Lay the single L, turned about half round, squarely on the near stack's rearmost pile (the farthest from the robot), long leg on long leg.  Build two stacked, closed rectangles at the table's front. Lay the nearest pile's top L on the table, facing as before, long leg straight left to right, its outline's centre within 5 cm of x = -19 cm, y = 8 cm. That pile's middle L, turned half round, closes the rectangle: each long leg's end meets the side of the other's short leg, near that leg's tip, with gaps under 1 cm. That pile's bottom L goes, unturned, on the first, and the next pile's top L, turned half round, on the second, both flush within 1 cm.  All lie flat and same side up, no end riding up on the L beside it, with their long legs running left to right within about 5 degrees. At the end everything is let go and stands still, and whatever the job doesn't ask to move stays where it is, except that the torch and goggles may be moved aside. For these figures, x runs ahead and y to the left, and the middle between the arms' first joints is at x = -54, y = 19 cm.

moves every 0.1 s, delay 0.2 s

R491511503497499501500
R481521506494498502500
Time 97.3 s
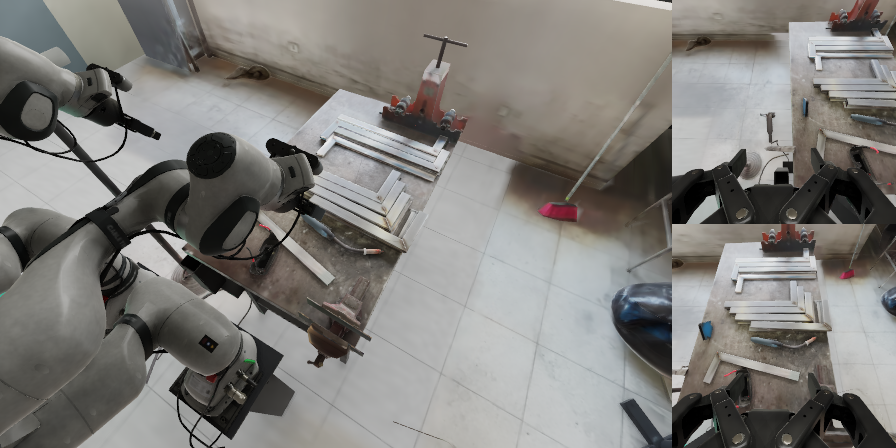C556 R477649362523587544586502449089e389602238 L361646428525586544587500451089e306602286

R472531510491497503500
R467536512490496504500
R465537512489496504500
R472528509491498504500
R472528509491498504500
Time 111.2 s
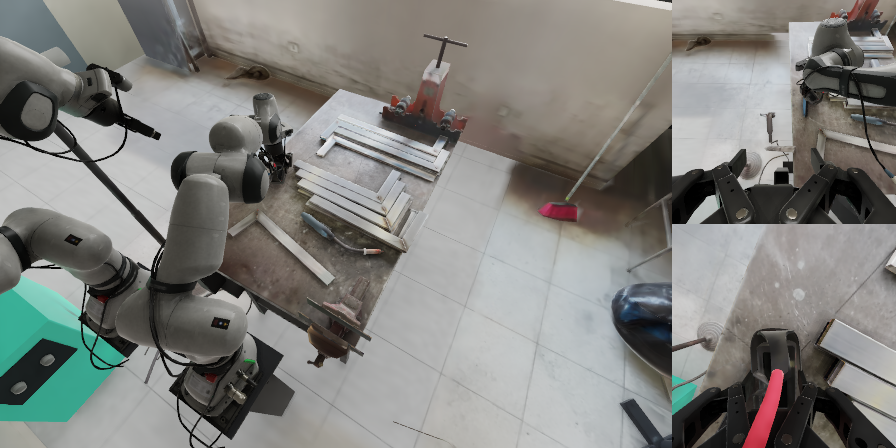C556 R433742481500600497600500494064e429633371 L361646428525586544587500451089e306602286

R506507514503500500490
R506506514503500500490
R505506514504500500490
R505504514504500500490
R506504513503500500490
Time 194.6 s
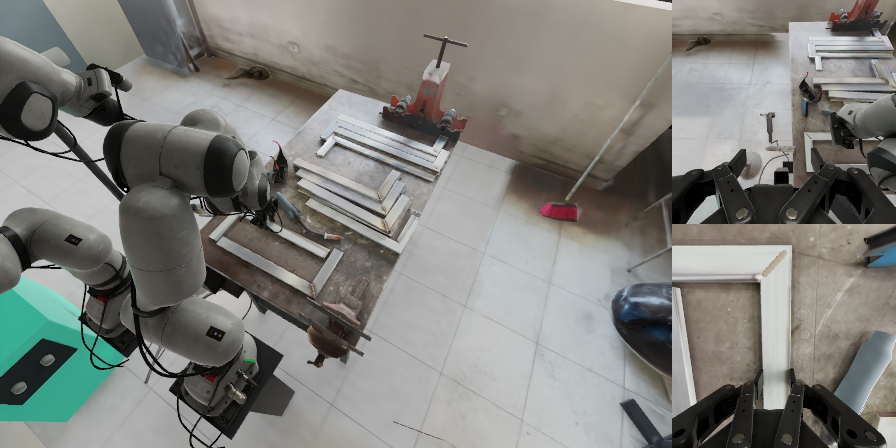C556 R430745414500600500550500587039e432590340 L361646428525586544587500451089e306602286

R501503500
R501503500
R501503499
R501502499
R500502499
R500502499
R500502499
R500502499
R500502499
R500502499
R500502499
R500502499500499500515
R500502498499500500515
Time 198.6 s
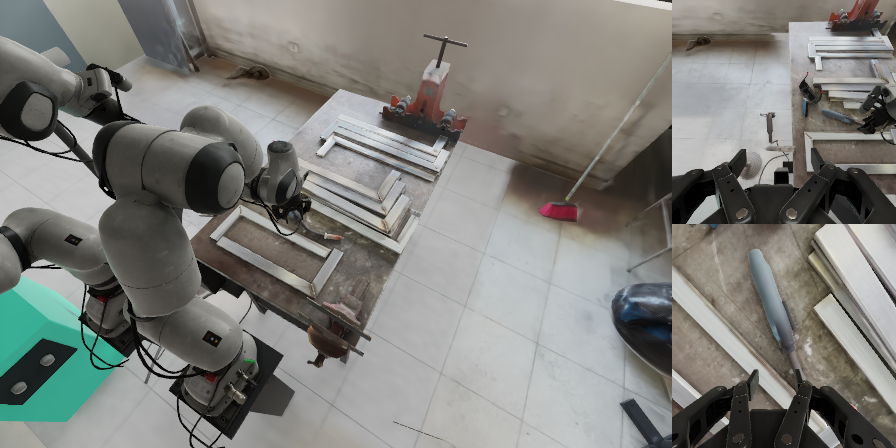C556 R459732410499600501597500524055e435584330 L361646428525586544587500451089e306602286

R526498495498530500500
R527499495499530500500
R527500496498530499500
R527502496498530500500
R527503496498530500500
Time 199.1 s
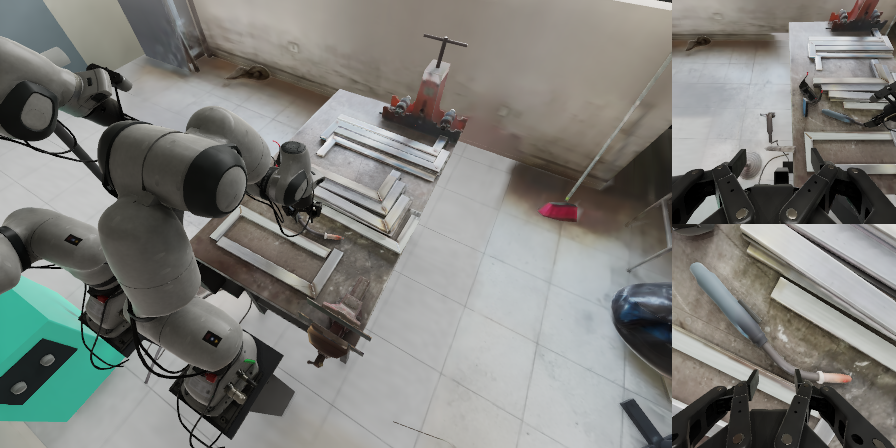C556 R468731408499600502600501493055e436584329 L361646428525586544587500451089e306602286

R527504497498530500500
R527506497498530500500
R527507498498530500500
R527508499497530500500
R527508499497530500500
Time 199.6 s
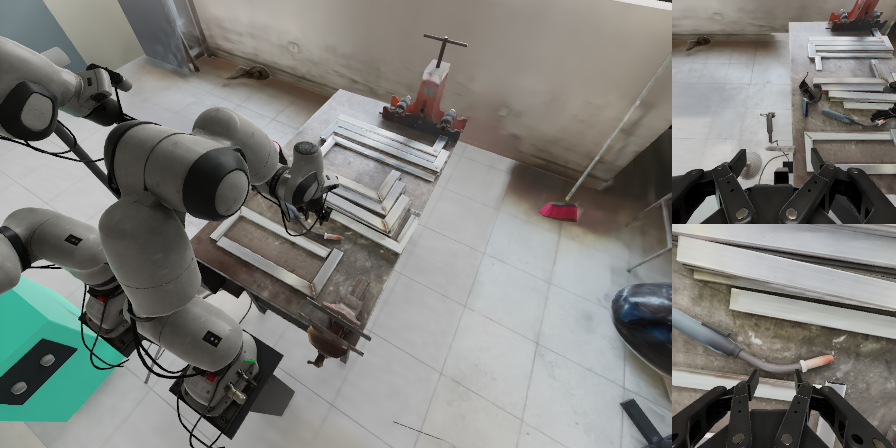C556 R477730407500600502591501459055e438584329 L361646428525586544587500451089e306602286

R527508499497530500500
R527508499497530500500
R527508499497530500500
R527507500497530500500
R526507500497530500500
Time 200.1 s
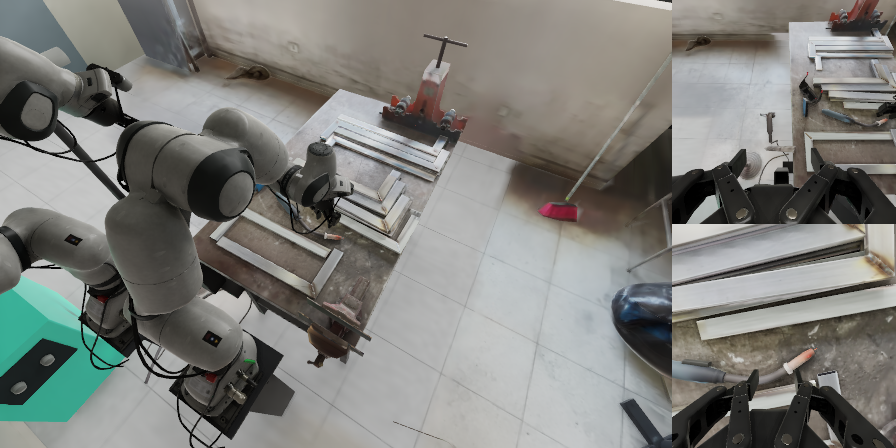C556 R488730406500600502569502427055e440585331 L361646428525586544587500451089e306602286

R526507500497530500500
R526508500497530500500
R526508500497530500500
R526508500497530500500
R525507500497530500500
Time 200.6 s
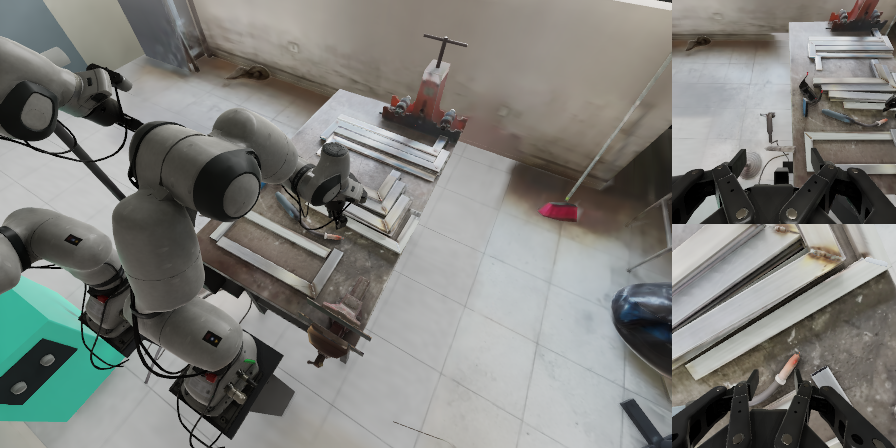C556 R496729405499600502543502410055e442587332 L361646428525586544587500451089e306602286

R525507500497530500500
R525507500497530500500
R526507500497530500500
R526507500497530500500
R526507501496530499500
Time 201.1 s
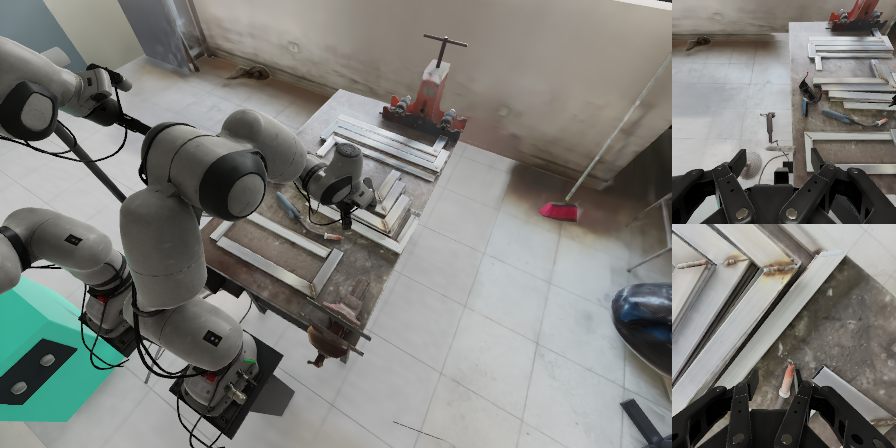C556 R506729405499600503505503400055e444589334 L361646428525586544587500451089e306602286

R525507501496530499500
R525507501496529500500
R518507501497521500500
R518507500497520500500
R516507500496519499500
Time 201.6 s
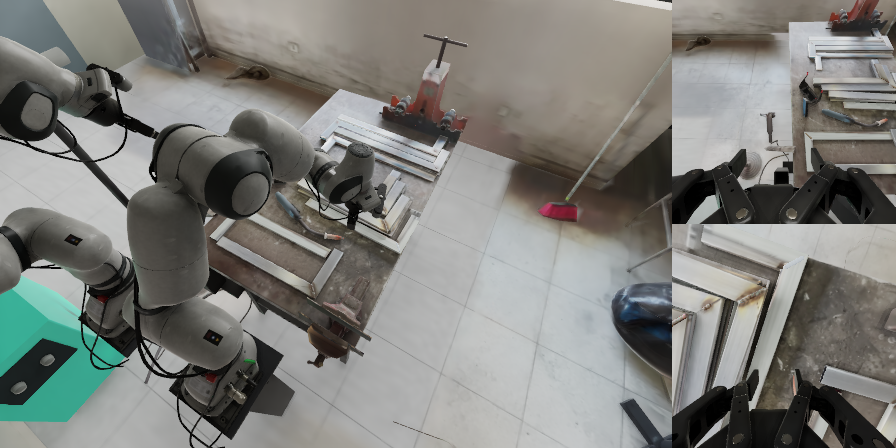C556 R514729405499600503473503404055e446591337 L361646428525586544587500451089e306602286

R515507500496518500500
R513507500496515499500
R512507500497514499500
R512507500497514499500
R512506499497514500500
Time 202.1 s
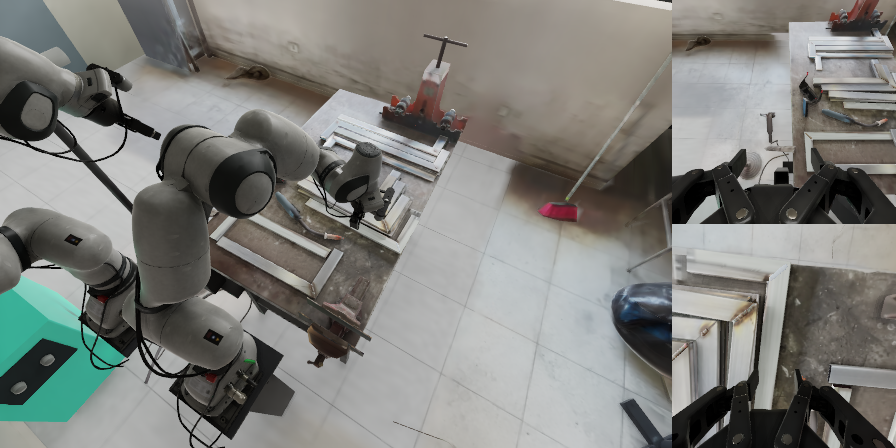C556 R518728405499600503457502410055e447593338 L361646428525586544587500451089e306602286

R513506499496514500500
R510506499496511500500
R508507500496508499500
R505507500497505499500
R503507500497504499500
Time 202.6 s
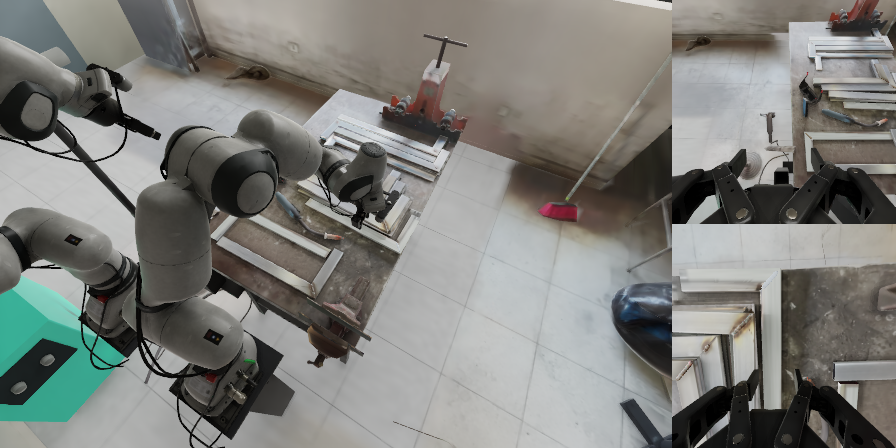C556 R521728405499600503446502416055e447594339 L361646428525586544587500451089e306602286

R503507499497503499500
R504507499497503499500
R503506499497502499500
R502505500
R502502500
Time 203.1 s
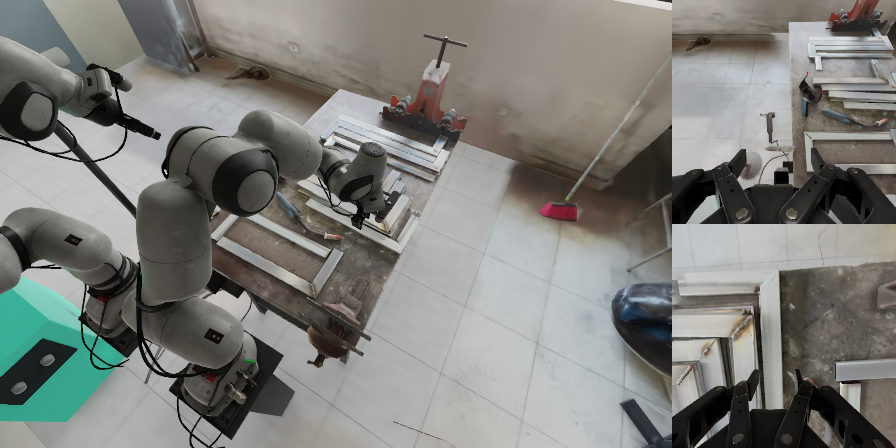C556 R521729405500600501444501417055e447594340 L361646428525586544587500451089e306602286

hold
R501499498
R500498498
R500498498
R499499499
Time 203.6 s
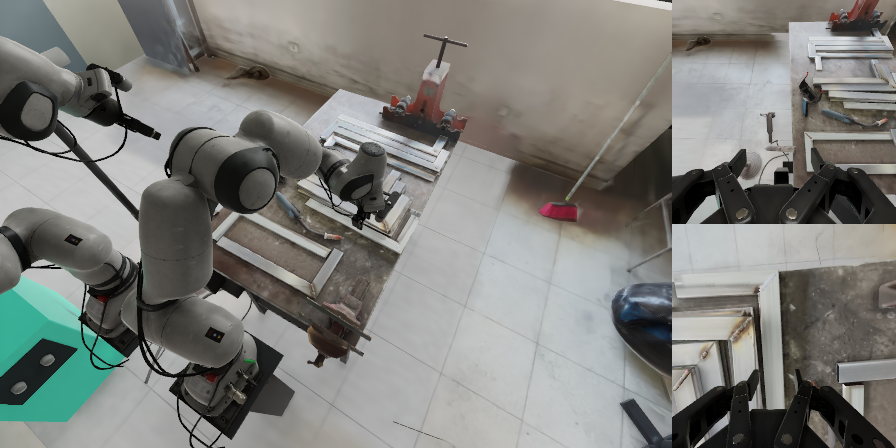C556 R522730405500600500443500418055e447596342 L361646428525586544587500451089e306602286

R499499499
R499499499
R499499499
R499499499
R512500505501500500494
R525502511503500499494
R539504516504499498485
R547509520505498498489
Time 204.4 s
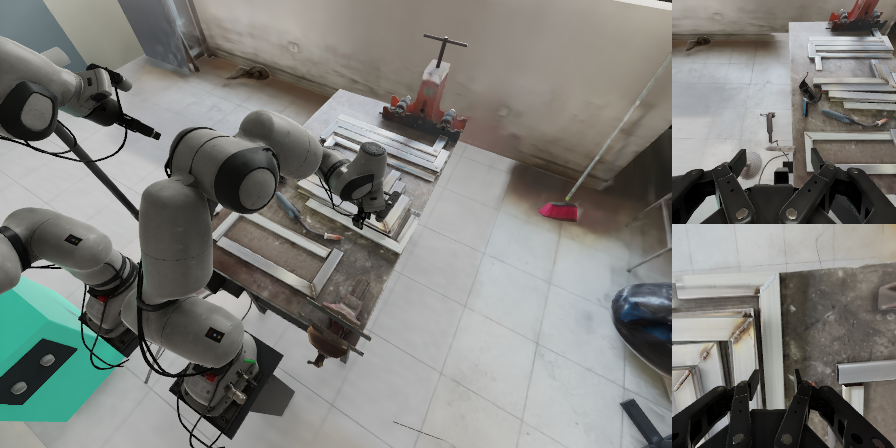C556 R524730405501600500443501418048e448597342 L361646428525586544587500451089e306602286

R549513523505497499492
R539515522505498500500
R538515524505498500489
R539515526506497500489
R543514529506497499492
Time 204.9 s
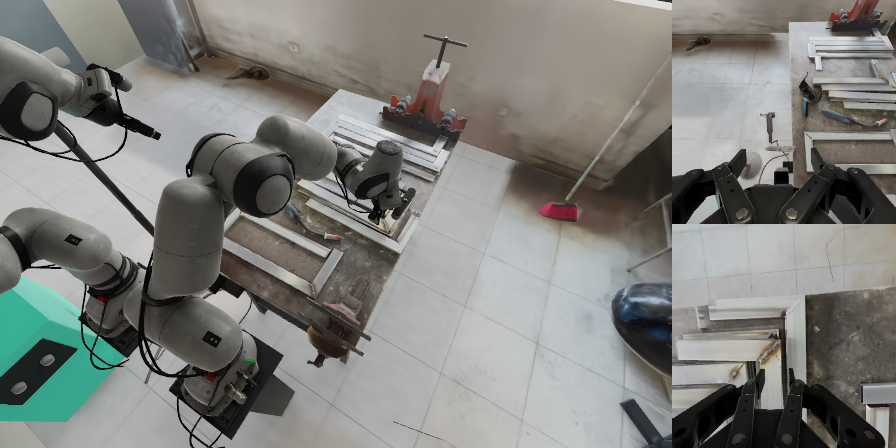C556 R538730409505600503443506418036e454602345 L361646428525586544587500451089e306602286

R537513525506497500500
R539513525506497500490
R541514526506497500490
R545513529507497499493
R539513526506497499500
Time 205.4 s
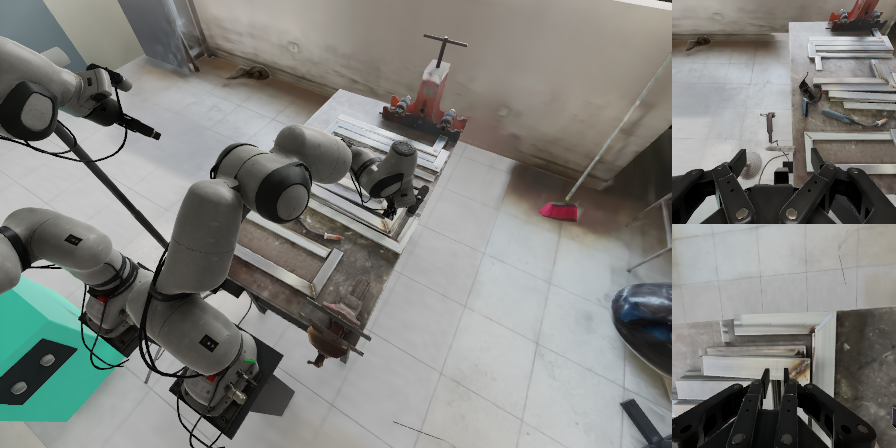C556 R552732415507599508445511417016e462612348 L361646428525586544587500451089e306602286

R540514526507497499490
R542515527507497500490
R545514529507497499493
R537513525506497500500
R538516526507497499494
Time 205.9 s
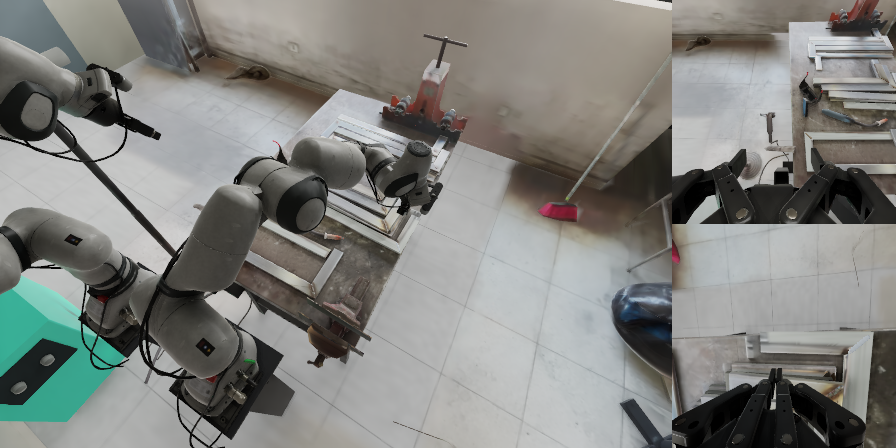C556 R567734421510599512446516417006e469623349 L361646428525586544587500451089e306602286

R539518527507497499494
R531526524507497499494
R523533519506497500500
R513533515505497500500
R506529512505497501500
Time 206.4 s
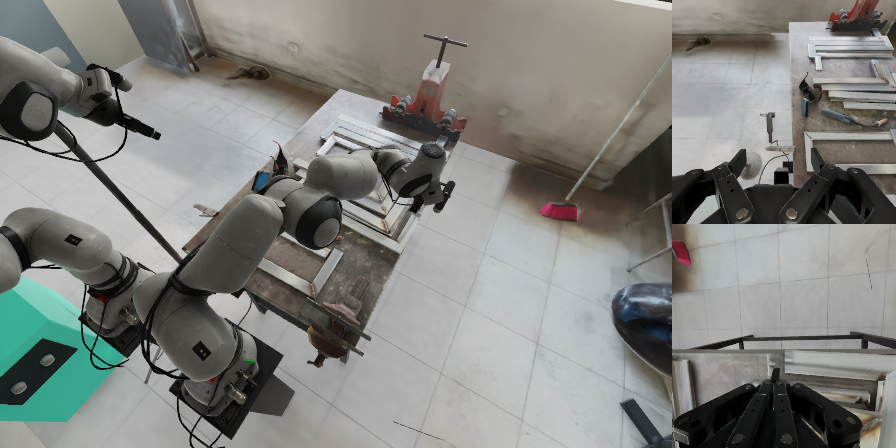C556 R578738426512598515447519417000e476637349 L361646428525586544587500451089e306602286

R503518512505498501500
R503510511505498501500
R501504505505498501500
R499503499504498501500
R496504493504498501500
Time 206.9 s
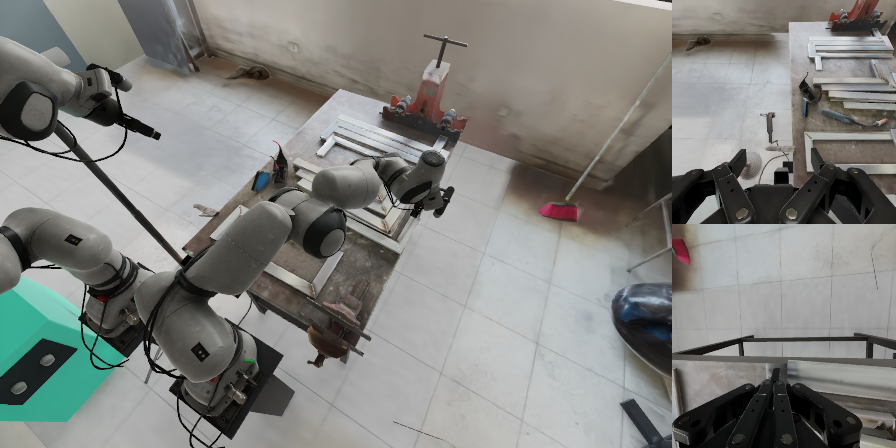C556 R579745427512598516448520417000e478645348 L361646428525586544587500451089e306602286

R494504489504498501500
R492502486504499501500
R489500485504499501500
R487499483503499502500
R485500482503499502500
